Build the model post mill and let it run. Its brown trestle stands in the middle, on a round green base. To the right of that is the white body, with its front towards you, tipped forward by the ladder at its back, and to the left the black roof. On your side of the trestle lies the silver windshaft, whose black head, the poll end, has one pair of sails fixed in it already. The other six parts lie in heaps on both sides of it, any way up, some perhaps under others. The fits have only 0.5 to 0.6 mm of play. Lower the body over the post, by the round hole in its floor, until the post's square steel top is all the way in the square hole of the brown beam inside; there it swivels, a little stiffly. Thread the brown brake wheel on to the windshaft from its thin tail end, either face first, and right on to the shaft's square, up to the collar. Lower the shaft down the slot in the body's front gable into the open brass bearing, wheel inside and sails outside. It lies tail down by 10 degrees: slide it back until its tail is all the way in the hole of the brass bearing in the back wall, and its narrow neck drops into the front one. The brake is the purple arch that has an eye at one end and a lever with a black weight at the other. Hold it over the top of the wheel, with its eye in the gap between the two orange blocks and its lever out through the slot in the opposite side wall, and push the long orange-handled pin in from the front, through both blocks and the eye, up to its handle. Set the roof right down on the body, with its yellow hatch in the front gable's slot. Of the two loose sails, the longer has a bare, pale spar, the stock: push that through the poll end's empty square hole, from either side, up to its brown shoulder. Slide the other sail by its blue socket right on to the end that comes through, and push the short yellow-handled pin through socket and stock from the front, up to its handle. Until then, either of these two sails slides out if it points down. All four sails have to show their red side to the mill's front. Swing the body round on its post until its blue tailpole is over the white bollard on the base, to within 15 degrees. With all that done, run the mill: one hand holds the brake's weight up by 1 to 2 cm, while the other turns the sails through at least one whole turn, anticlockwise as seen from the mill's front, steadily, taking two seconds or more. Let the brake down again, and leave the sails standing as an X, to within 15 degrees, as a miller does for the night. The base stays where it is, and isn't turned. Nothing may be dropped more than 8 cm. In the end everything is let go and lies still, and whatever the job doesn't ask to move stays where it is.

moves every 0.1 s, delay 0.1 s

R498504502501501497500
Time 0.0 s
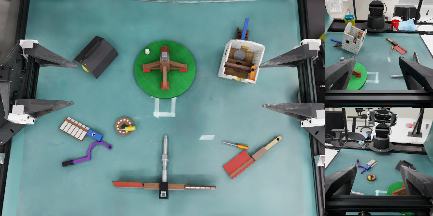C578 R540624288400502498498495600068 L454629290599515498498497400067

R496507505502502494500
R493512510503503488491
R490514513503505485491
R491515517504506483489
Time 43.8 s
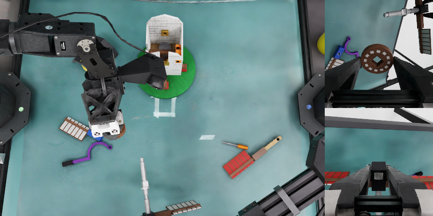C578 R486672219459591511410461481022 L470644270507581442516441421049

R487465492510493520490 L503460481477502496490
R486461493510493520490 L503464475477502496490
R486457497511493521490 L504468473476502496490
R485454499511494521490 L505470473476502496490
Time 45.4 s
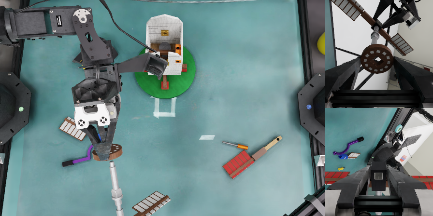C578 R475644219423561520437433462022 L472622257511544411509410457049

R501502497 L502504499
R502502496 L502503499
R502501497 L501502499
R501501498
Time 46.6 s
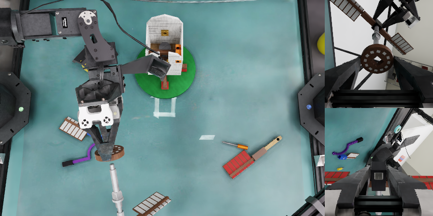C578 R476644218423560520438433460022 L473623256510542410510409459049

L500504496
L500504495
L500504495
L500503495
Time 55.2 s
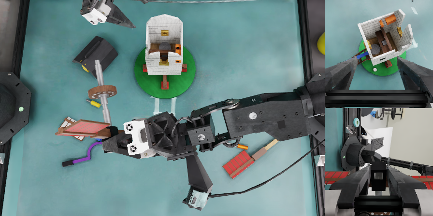C578 R472621263405527482474404494022 L483641335565571473462500407060

R515507534488505510490 L499505508
R514506531488506508490 L499504504
R516509534490507508490 L499504504
R519511535490508509490 L499504503
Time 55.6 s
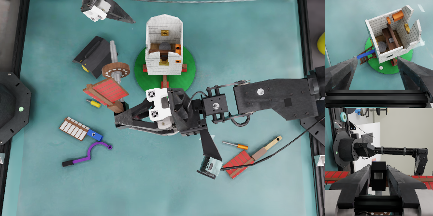C578 R478621272402513485486401505022 L483642336566571474463501407060

R519512534491508508490 L499503503
R520513534492509507490 L499501503
R520515531493508506490 L500501502
R519516526494507505490
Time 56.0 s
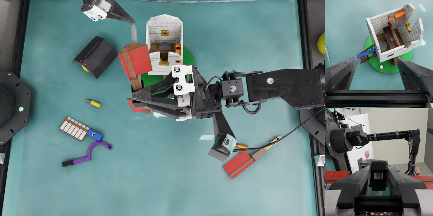C578 R484623283400501492498401514022 L483642337566571475464500407060

R515516524494507504490
R511514518495505502490
R509514515497505501490
R509514513497504501490
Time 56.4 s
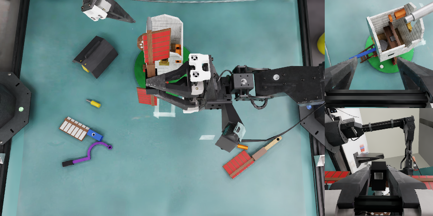C578 R489624288400496498504402517022 L483643337566571475464500407060

R508514512497504500490
R508513512497504500490
R507513511497504500490
R507514511498504500490
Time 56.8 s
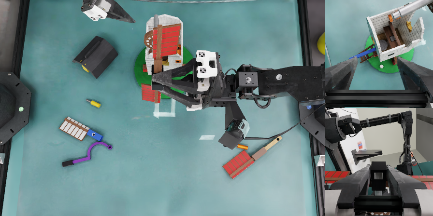C578 R491625290400493500507402519022 L483643337565571475464500407060

R507513511498504499490
R505513510498503499490
R503512507498502498490
R502511506
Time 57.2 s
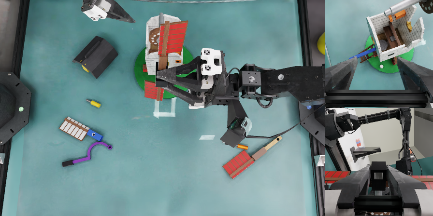C578 R493626292400492502509402519022 L483643337565571475464500407060

R502511506498502498490
R502512506498502498490
R501511505
R500510504
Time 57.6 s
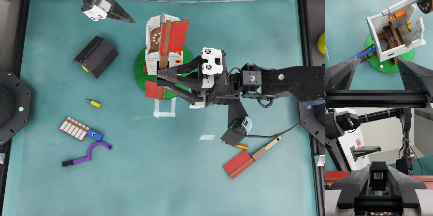C578 R493627292400492503508402520022 L483643337565571475464500407060

R500508503
R500506501
R500503501
hold
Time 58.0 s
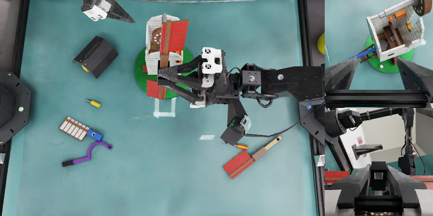C578 R493629293400493504507402520022 L483643337566571475464500407060

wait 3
R500503500
R500505500
R499508501
R499510502
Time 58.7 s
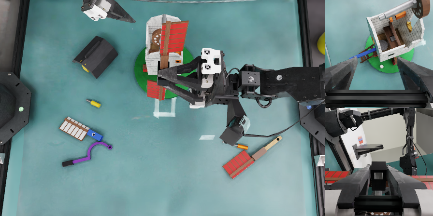C578 R493630293400493504507402521022 L483642337566571475464500407060

R500513502
R500515502499500500490
R500519500
R500522499
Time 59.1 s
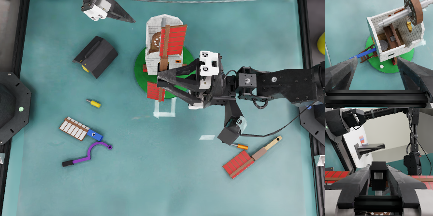C578 R493636294400494505507403522022 L483642337566571475464500407060

R500515498
R501513499
R501512498
R500513498
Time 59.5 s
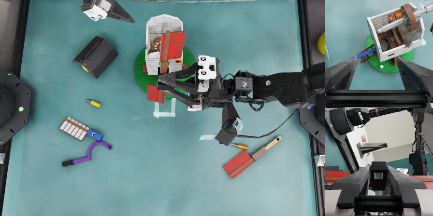C578 R493641294400494505507403522022 L483642337566571475464500407060

R500511498
R501507498
R501506498
R501507498
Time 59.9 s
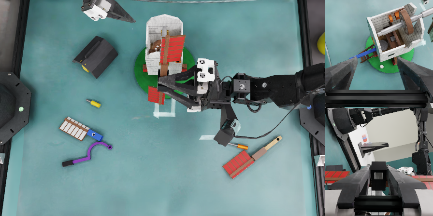C578 R493644294400493505508403522022 L483642337566571475464500407060

R501509497
R501508497
R500505497
R500503498
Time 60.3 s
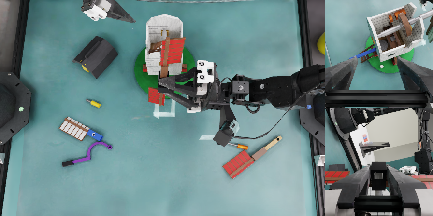C578 R493647294400493505507403522022 L483642337566571475464500407060

R501501498
R501500497
R501500497
R501501497
R501499498
R500500498
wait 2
R500500498
R500501497
R500504497
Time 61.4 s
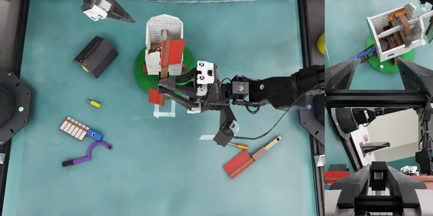C578 R493647294400494505507403522022 L483642337566571475464500407060

R500507498
R500507499
R500508499
R500508500
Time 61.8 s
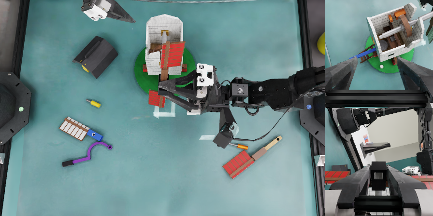C578 R493649293400493505508403522022 L483642337566571475464500407060

R500509500
R500507500
R500504500
hold
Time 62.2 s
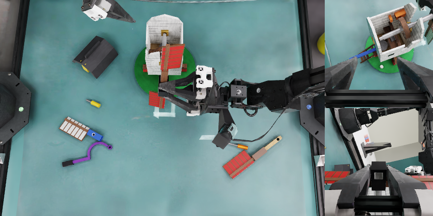C578 R493651293400493505508403522022 L483642337566571475464500407060

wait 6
R500501501
R500500502
R500500502
R501501502
R501502503
R500501504
R500501505
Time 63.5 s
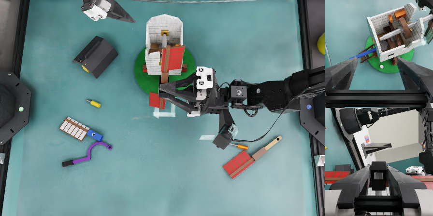C578 R493652293400494504507403522022 L483642337566571475464500407060

R500501507
R500501510
R500501511
R500501511
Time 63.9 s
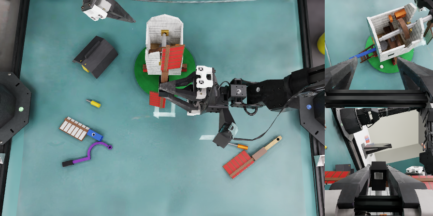C578 R493652294400494503507403521022 L483642337566571475464500407060

R500501510
R500500509
R500500509
R500500506
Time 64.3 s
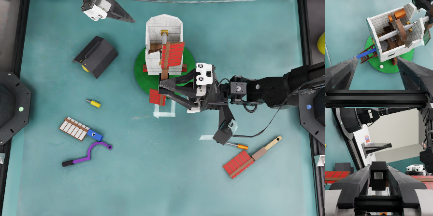C578 R493652295400494504507403521022 L483642337566571475464500407060

R500500506
R500500505
R500500505
R500500504
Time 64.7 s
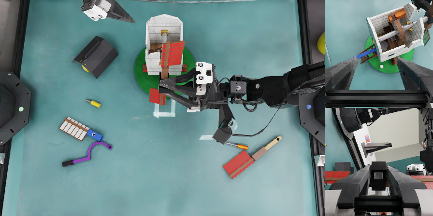C578 R493652296400494504507403522022 L483642337566571475464500407060

R500500502
R500500502
R500500502
R500500502
hold
R500500502
R500500502
R500499502
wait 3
R500501500
R500502499
R500503498
R500504498
R500503498500500499514
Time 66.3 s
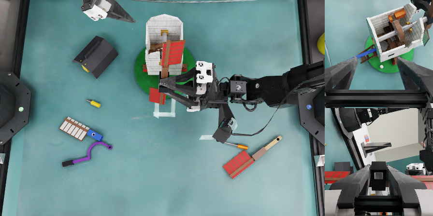C578 R493652296400493504508403522022 L483642337566571475464500407060

R500503498500500499512
R500503498500500499510
R500502497
R500502497
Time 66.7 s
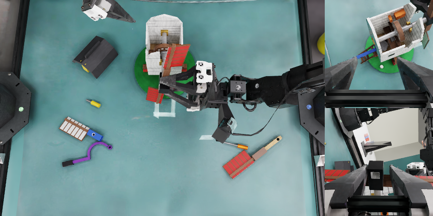C578 R493653297400493505508403522033 L483642337566571475464500407060

R500502497
R500502497
R500502497
R500501497
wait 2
R506500499
R511502500
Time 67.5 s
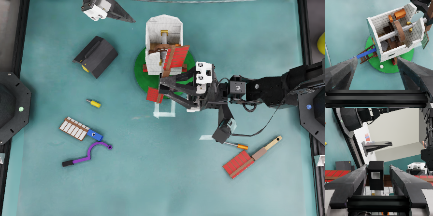C578 R494654296400494505507403522033 L483642337566571475464500407060

R517502499
R520501497499499499500
R516501495497498497500
R511503494496498495500
